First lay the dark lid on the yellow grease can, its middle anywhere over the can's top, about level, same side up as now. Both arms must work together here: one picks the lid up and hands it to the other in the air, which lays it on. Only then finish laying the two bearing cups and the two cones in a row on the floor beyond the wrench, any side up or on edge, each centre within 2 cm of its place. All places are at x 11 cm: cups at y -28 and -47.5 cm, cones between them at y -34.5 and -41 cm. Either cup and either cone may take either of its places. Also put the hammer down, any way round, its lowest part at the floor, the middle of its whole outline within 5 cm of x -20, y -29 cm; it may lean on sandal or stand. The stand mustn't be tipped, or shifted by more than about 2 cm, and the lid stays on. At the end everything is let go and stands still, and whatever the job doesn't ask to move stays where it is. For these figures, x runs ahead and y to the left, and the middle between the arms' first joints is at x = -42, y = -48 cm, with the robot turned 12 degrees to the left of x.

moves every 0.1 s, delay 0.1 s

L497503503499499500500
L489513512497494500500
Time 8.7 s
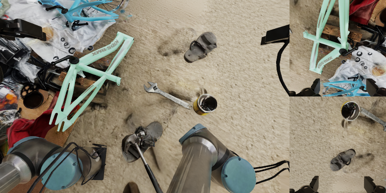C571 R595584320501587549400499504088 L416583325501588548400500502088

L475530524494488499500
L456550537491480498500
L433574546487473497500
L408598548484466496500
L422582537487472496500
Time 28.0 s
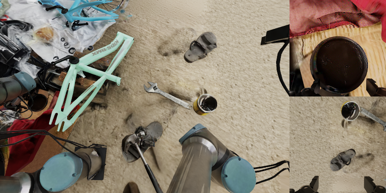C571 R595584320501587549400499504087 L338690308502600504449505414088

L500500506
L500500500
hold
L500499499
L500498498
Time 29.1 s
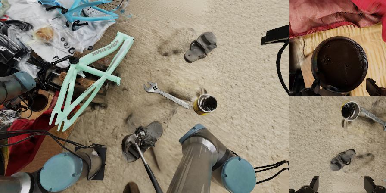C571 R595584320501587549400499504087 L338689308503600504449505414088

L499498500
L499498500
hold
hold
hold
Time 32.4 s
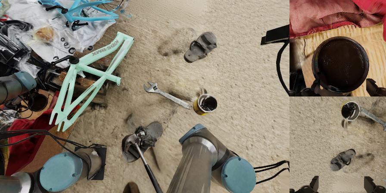C571 R595584320501587549400499504087 L339689309503600504448505414088

L500502499
L500502499
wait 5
L500501498
L500501499500500499500
L499501500500501499500
L499501501500502499500
hold
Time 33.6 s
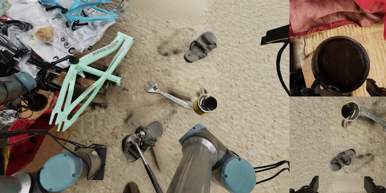C571 R595584320501587549400499504087 L338690309503600504448505415088

L499501502
L499501502500502500500
L499501502
L499501502
L500501503
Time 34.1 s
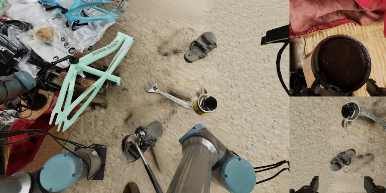C571 R595584320501587549400499504087 L338690310503600505447505416088

L500501503
L500501502
hold
hold
hold
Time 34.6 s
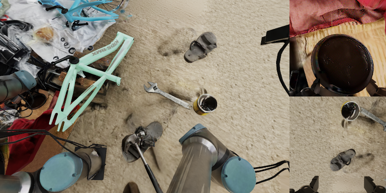C571 R595584320501587549400499504087 L338690310503600504446505416088

hold
L500501500500499500500
L501501500500497500500
L503502498500489500500
L505502497500482500500
L507502495500476500500
L509501495500473500500
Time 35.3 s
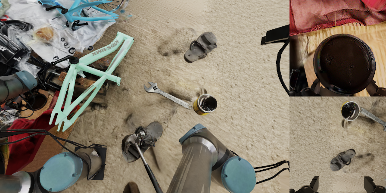C571 R595584320501587549400499504087 L339691310503600504453505412088

L509500495500471500500
L510499495500471500500
L508499496501477500500
L508499497501478500500
L507499497501479501500
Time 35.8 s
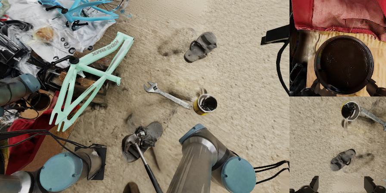C571 R595584320501587549400499504087 L342691309502600505481505402088

L507499497500480501500
L507499498500481501500
L506499498500482500500
L506499498500483500500
L506499499500485500500
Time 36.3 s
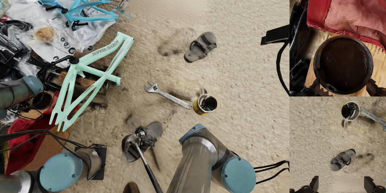C571 R595584320501587549400499504087 L344691308500600505499505400088

L505499499500486500500
L505499499500487500500
L504499500501488500500
L504499500501489500500
L504499500501489500500
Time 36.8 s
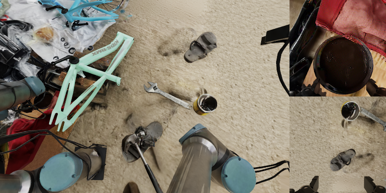C571 R595584320501587549400499504087 L345691308500600505515505401088

L504499500500490500500
L504499500500490500500
L504499500500490501500
L504499500500490501500
L504499500500490501500
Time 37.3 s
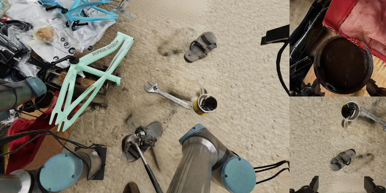C571 R595584320501587549400499504087 L346691308499600505524505403088

L504499500500490500500
L504499500500490500500
L503499500501492500500
L502499499501495500500
L501499499501497500500
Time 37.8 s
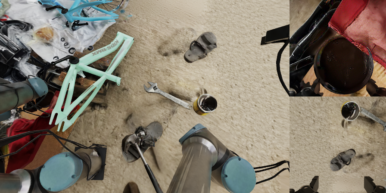C571 R595584320501587549400499504087 L348691308498600505534505406088

hold
hold
hold
hold
hold
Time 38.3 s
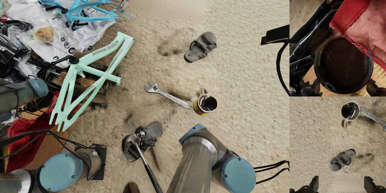C571 R595584320501587549400499504087 L348691308498600505536506407088

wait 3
L501501500498500500500
L501502500497499499500
L502503500495499499500
L502502501496499499500
L502503501496499499500
L502503501497500499500
L503503501497500499500
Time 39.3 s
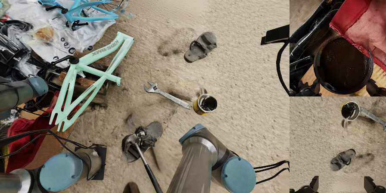C571 R595584320501587549400499504087 L348691308499600502537502407088

L503503501
L502502501
L501502501
L501501501499500500495
L501501500499500500495
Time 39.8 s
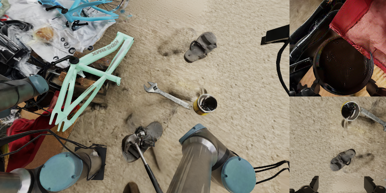C571 R595584320501587549400499504087 L349692308500600500537500407088

L500500500500500500495
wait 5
L499499500
L499498499
L496497497
L494496494
L491496492
L490496491
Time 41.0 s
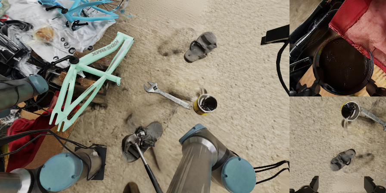C571 R595584320501587549400499504087 L348691307500600499537499407087

L489497491
L490497492
L490498493
L491497493
L492497494
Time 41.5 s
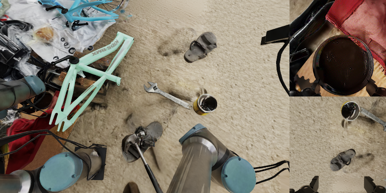C571 R595584320501587549400499504087 L345691305500600499537499407087

L493498494
L493498495
L494498495
L494498496
L495498496
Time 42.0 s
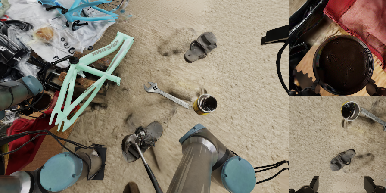C571 R595584320501587549400499504087 L344691303500600499537499407087

L496497497
L496497497
L496497497
L496497497
L496497497
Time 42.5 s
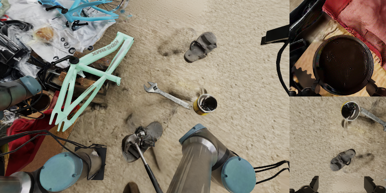C571 R595584320501587549400499504087 L343690302500600499537499407087

L496497498
L496497498
L496497498
L496497498
L497497497
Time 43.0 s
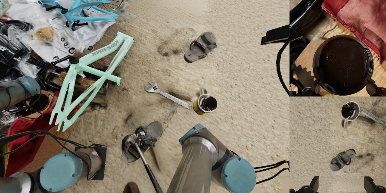C571 R595584320501587549400499504087 L342690301500600499537499407087

L497497497
L497497498
L498498499
L498498499
L499498500
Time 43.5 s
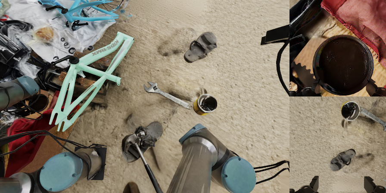C571 R595584320501587549400499504087 L341689301500600499537499407087

hold
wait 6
L500490500
L500480500
L504460502499499500490
L508443504500498500490
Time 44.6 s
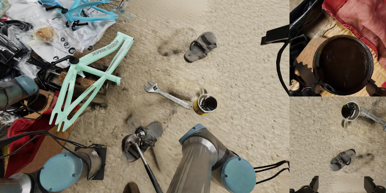C571 R595584320501587549400499504087 L341687301500600500537500407087

L515430507500495500490
L521421510500494500490
L526417513500492500490
L529415514500492500490
L523434511500493500490
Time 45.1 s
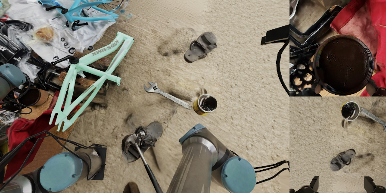C571 R595584320501587549400499504087 L345666303500600500541500409087

L524434511500493500490
L525432512500493500490
L526428513499493500490
L527425514499492500490
L524434512499493500490
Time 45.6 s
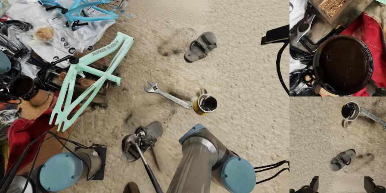C571 R595584320501587549400499504087 L353645307500600500548500412087

L521444509500494500490
L514462506500496500490
L509476503
L505487502
L503494501
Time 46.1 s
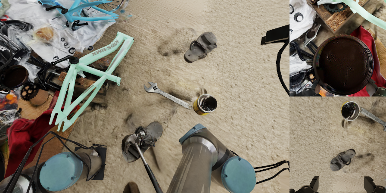C571 R595584320501587549400499504087 L358630310500600500553500415087

L502497501
hold
hold
hold
hold
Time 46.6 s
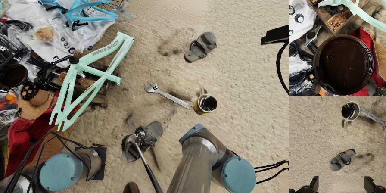C571 R595584320501587549400499504087 L359629310500600499553500415087

L503499506
L515496521
L534492544
L559487569
L588482591
L576485576
L600483583
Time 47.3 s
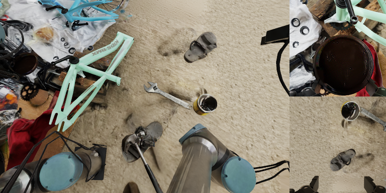C571 R595584320501587549400499504087 L374625328500600500553500415087

L623481585
L603485567
L626484567
L595489546
L617487544
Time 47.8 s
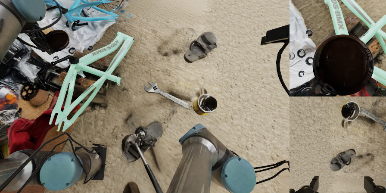C571 R595584320501587549400499504087 L406620350500600500553500415087

L632487539
L609490529
L615490523
L605492515
L588493509
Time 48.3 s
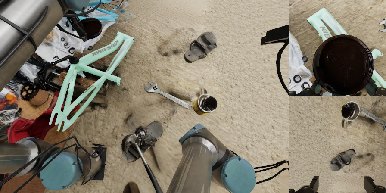C571 R595584320501587549400499504087 L437617359500600500553500415087

L562496505
L538498502
L520499501
L509500501
L504501501
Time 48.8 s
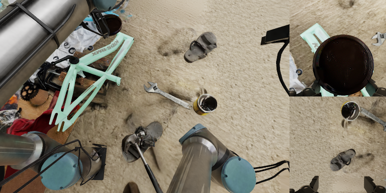C571 R595584320501587549400499504087 L455615361500600500553500415087

hold
hold
hold
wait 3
R498500501500499501500
R494500505498496503500
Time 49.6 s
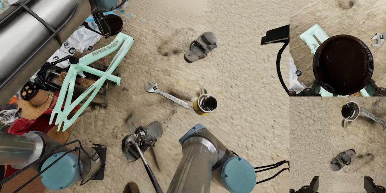C571 R595584320501587549400499504087 L455615361500600499553500415087

R487499512496492507500
R478497520494486511500
R468496528491480516500
R457496536489475520500
R447495543486471525500
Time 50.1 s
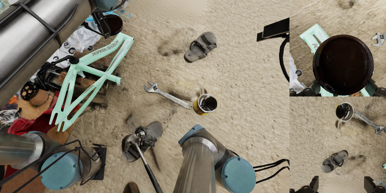C571 R589584325486589543401489492087 L455615361500600499553500415087

R437495548484467529500
R428495553483465532500
R420496557481464535500
R412497560480464538500
R405500562478465540500
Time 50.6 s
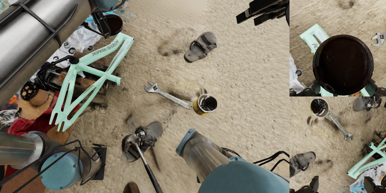C571 R571582339451585519415459466087 L455615361500600499553500415087

R398504563477467541500
R392510563475470540500
R387517562474473539500
R413516546480481529500
R410522544479484527500
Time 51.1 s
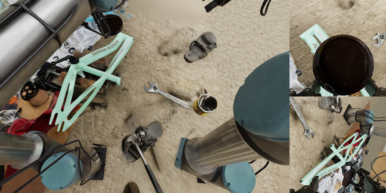C571 R541584358421557479454421459087 L455615361500600499553500415087

R407528541478486525500
R398536540476487524500
R392544538475489523500
R391550532475491521500
R396553526476493517500
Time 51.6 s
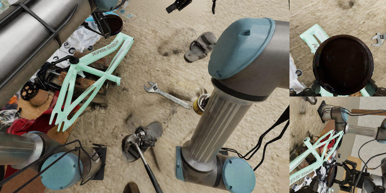C571 R509594371414524455486404477087 L455615361500600499553500415087

R405552519478494514500
R417549513481496510500
R433542507485497507500
R451532504489498505500
R468521502493499503500
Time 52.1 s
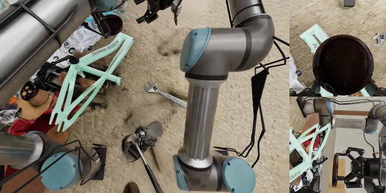C571 R485607376415504448498400495087 L455615361500600499553500415087

R481513501496499502500
R490507500
R495504500
R497502500
hold
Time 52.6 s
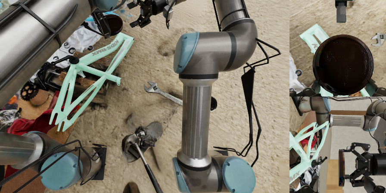C571 R479611376415500447500400500087 L455615361500600499553500415087

hold
hold
hold
hold
hold
R498499498500500500460
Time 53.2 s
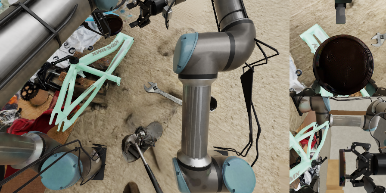C571 R479611376415500447500400500087 L455615361500600499553500415087

R495499496500500500460
R494499495500500500460
R493498493
R492497493500500500464
R492497493500500500479
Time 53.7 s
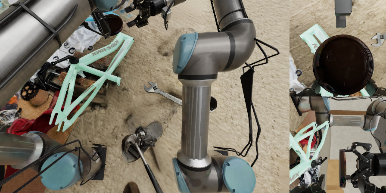C571 R478611375415500447500400500060 L455615361500600499553500415087

R492497493500500500493
R493497494
R494497494
R495497495
R495498495
